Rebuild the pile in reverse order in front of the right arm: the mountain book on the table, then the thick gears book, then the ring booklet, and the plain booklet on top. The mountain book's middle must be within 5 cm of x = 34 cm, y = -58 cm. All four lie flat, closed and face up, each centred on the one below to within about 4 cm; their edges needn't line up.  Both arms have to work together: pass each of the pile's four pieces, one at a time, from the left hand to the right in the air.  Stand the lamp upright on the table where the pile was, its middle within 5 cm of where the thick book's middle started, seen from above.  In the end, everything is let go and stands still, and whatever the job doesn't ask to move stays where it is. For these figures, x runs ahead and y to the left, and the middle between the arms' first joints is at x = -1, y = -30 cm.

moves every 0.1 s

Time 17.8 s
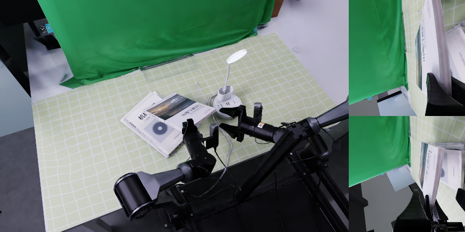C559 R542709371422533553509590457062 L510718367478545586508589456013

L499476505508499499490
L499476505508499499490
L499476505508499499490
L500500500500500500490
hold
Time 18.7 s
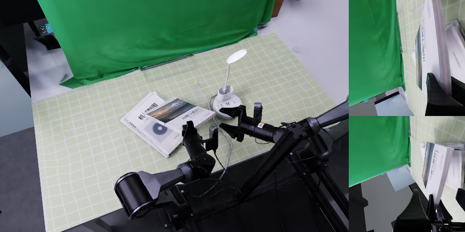C559 R542709371422533553509590457062 L510722366478549585508587452013

L500484505505499500490
L500484505505499500490
L499484505505499500490
L499484505506499500490
R493513503499498501500 L499485505505499500490
R485526507498496502500 L499486504505499500490
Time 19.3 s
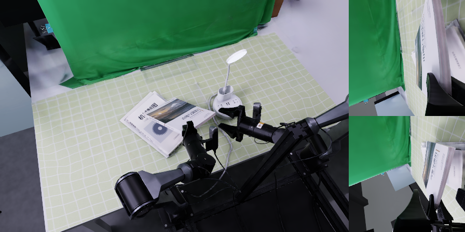C559 R541710372421532553509590458062 L510722366478549584508587452013

R485528507497496503500 L500486504506499500490
R482532507496494503500 L500486504506499500490
R479532510496494503500 L500485505506499500490
R482528509496495502500 L500484505506500500490
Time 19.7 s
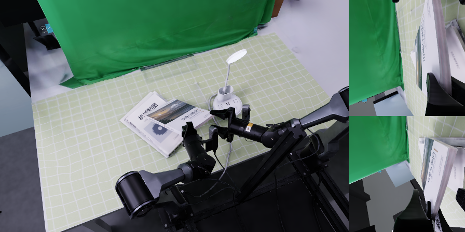C559 R534720375417530547508590456062 L510723366478549584509587451013

R479525511496494502500 L500483505506500500490
R474523514496494503500 L500483505506500500490
R477517512496495503500 L500482506506500500490
R476511511496495503500 L500482506506500500490
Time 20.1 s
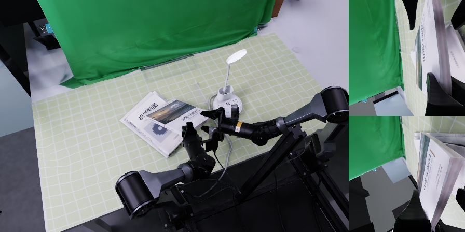C559 R526727378414529541509589454062 L510723366478549584508587451013

R476507513496496504500 L500482505506500500490
R483504510497497503460 L501482505506500500490
R492503506497499501460 L501482506506500500490
R499501503498500500460 L500482506506500500490
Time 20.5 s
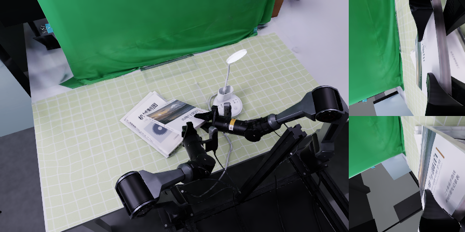C559 R520729380411528537508588453020 L510723366478549584508587451013

R501501503498501500473 L500482505506500500490
R501499504499501501488 L500483505506500501490
R501498504500501500488 L500483505506500500490
R501498504500501500488 L500483505506500500490
R501498504 L500483505506500500490
R501499504 L501483505506500500490
R501498504 L501483505506500500490
R501498504 L500484505505500500490
R501496504502502502490 L500486505505500500540
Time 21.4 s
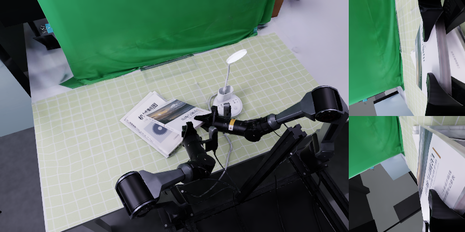C559 R520729380411529536509587452013 L510722366478549584508587452018

R501494505504503504490 L500489505505500500540
R501491505506504506490 L501493504505500500539
R501484505507505509490 L500498503503499499520
R509484514505505509490 L489497491499499498506
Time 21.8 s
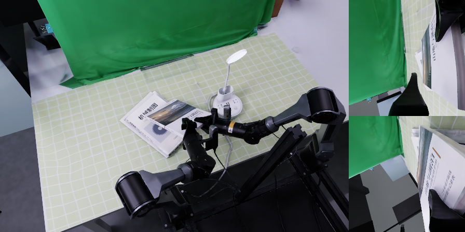C559 R521732380412528538509588454013 L510720367478545587508589456061

R517484523505504508490 L479492480495499498500
R521484525504502507490 L474490475493499499500
R521469524508503507490 L480494482494499500500
R520452519513503507490 L489497490496498500500
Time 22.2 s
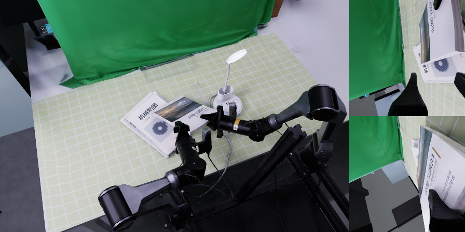C559 R528735386414530541510589456013 L503717362478548585509588453062

R518438518515505508490 L498499496
R511438516513504510490 L501500497
R509432515512504512490 L501501498
R509429512511503512490 L501501498
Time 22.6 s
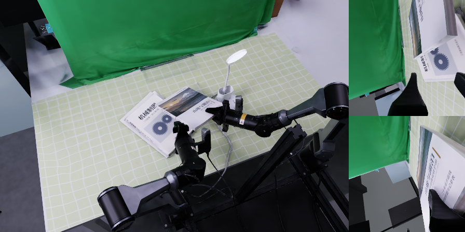C559 R532725388414526543511593465013 L503717361477548585509587452062

R511425510512503512490 L502501498
R509435509510503512490 L502502498
R508433507509502513490 L501502498
R507429505508501514490 L501502498
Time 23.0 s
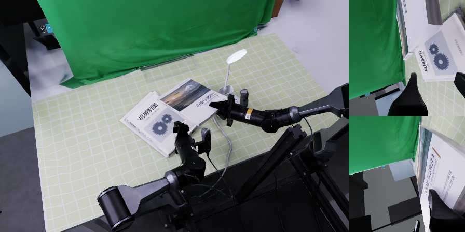C559 R535716388413523544511595471013 L503717361478548585509587452062

R508422504509500515490 L501502498
R506429505508501515490 L502502498
R508426505508501516490 L502502498
R510423503507500516490 L501501498
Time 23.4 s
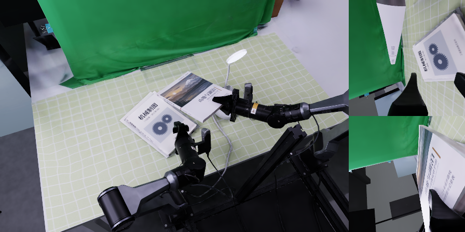C559 R536704387411519541509596475013 L503717361477549584509587452062

R513419502507500517490 L501500498
R510429504507501516490 L501500498
R508440505506502515490 L502500499
R512438505506502515490 L502500499
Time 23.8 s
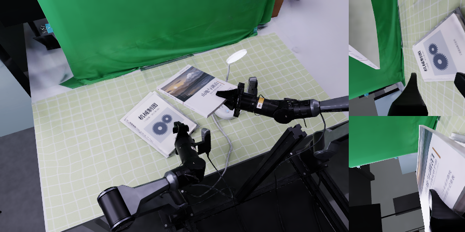C559 R538695386409515539506597476013 L503717361478549584509587452062

R518430504507501516490 L501500499
R522419504508501517490 L501501499
R518427504508502517490 L501501499
R513438504507502516490 L502501499
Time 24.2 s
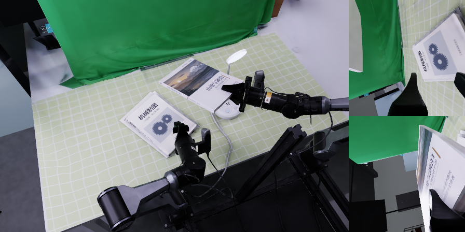C559 R541685385408510537502598479013 L503717361478549584509587452062

R519439506507503516490 L500502505496498497460
R527433508507504516490 L499502511493494495460
R533424508507504518490 L500504516490493494466
R527430507507504517490 L504505512492497495485
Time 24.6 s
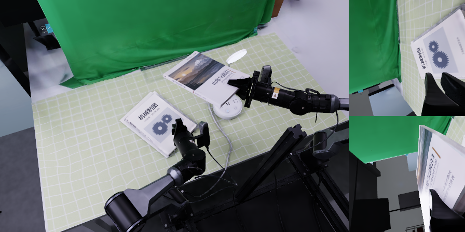C559 R546677386408506538499598480013 L501717364473555579517584448016

R521440506506503516490 L505505507494499496495
R526443508507505516490 L503506510493498496500
R536441512507507516490 L500507515491495494500
R544435514508509517490 L500508520490494493500
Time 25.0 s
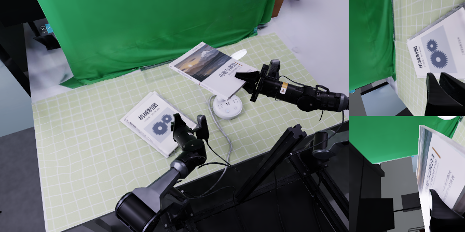C559 R551671389409502541495598483013 L499718368470561573523579443014

R537440511507507517490 L502507515492496494500
R539445512508509517490 L501507515492496494500
R543448515508511516490 L498509517491495493500
R550449518509513516490 L496510521490494492500
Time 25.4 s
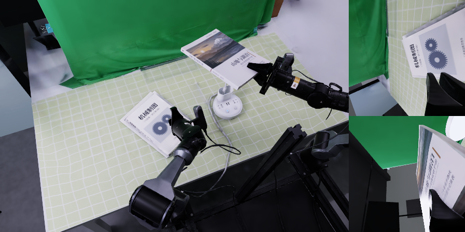C559 R561664394412496548488598487013 L497720373468570564532572438014

R542454514508511515490 L499508516493496493500
R542461514508511515490 L499508516493496493500
R544466515509513514490 L496508518492495492500
R550468518510515514490 L494510522491493492500
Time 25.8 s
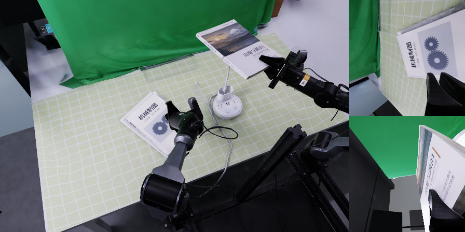C559 R571664401419493559484598490013 L494723378467577554541564434014

R541464512511512514490 L498508517493496493500
R540466511512512513490 L497509516494495493500
R542469511513513512490 L493509518493494492500
R547474513514515512490 L491510520491493491500
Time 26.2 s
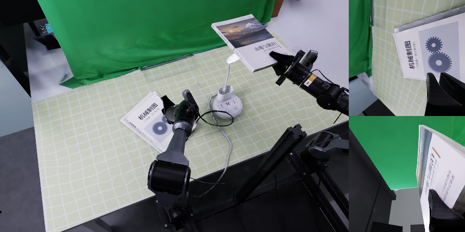C559 R580666407427491568483598494013 L492725383468582547548557433014

R537471507513511512490 L494508515493495493500
R534474505513510510490 L494509513492495493500
R534478505514510509490 L491510515491494492500
R538483507514512508490 L488511518490493491500
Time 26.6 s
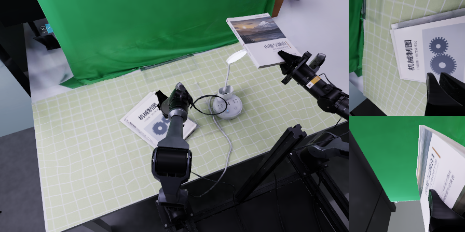C559 R592672415439490579483599500013 L487728389471589535558545432014

R529478502514508508490 L493509513493495493500
R526481501513507506490 L493509512493495493500
R525484501514507505490 L491509514492494492500
R527490502514508504490 L488510517491493491500
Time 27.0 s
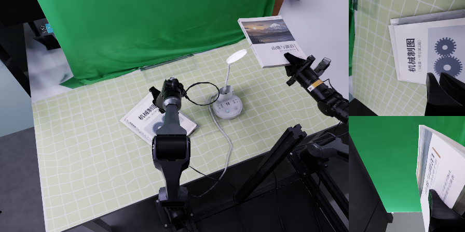C559 R601679419448490585486599503013 L483730394475593526566536434014

R520485500513505504490 L492508513493495492500
R517489500511504503490 L492509512493495492500
R516494501510503502490 L490509514491494492500
R518501503509504501490 L488510517490494491500
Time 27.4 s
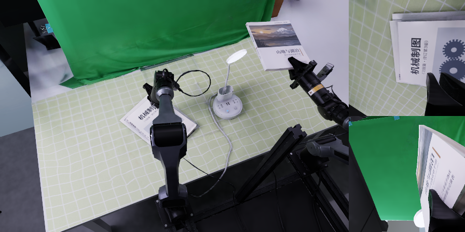C559 R608688421455493589491600504013 L478733399480597516573525436014

R512494501509502502490 L492508511493495492500
R510495500507501501490 L498505505496498494500
R510498501507501501490 L502502502499500496500
R512505502506501500490 L505501502
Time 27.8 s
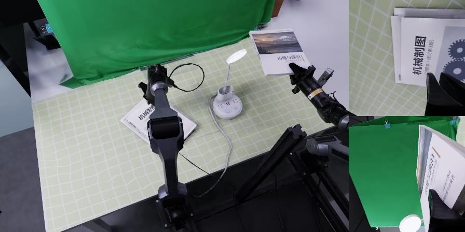C559 R613698423458499591497600499013 L475735401484598510576519438014

R507498501507500501490 L505501502
R505499501505499501490 L504501502
R504502502504498501490 L504501502
R505508503502498500490 L504501502
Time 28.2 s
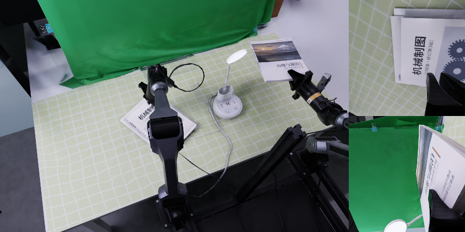C559 R616709424459508591502600491013 L475735401484598510576519438014

R503500502504498501490 L504501502
R501503503503497501490 L504501502
R500506504502495500490 L503501502
R500512505500494500490 L502501501
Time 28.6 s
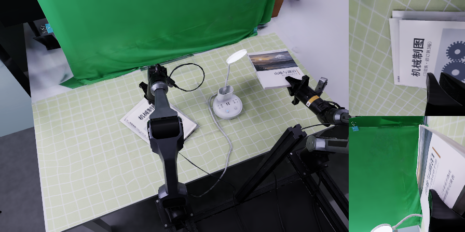C559 R617720424457520588506598481013 L476735401486598510576518437014

R499503504502495501490
R496505504501494501490
R495509506500492500490
R495512508500491500490
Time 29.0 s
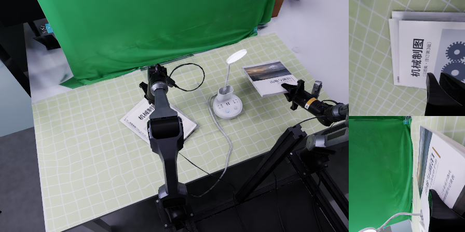C559 R617731423452532582511595469013 L477735401486598510576517437014

R494515509499489499490
R493515510500488499490
R494503511503491501490
R494500510505492501490
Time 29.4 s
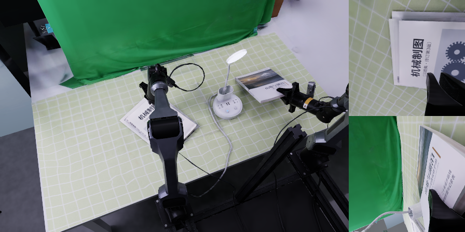C559 R615740424444538573516592464013 L477735401486598510576517437014

R494508506502491499490
R496511503501493497540
R497514499500495495540
R499515496499498495540
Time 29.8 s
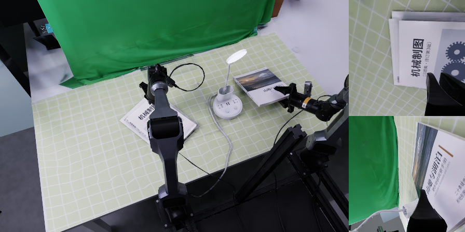C559 R614744425440540569520591464043 L477735401486598510576517437014

R501512498499500495533
R502512498499501495518
R503513497498502495506
R503514497498502495500
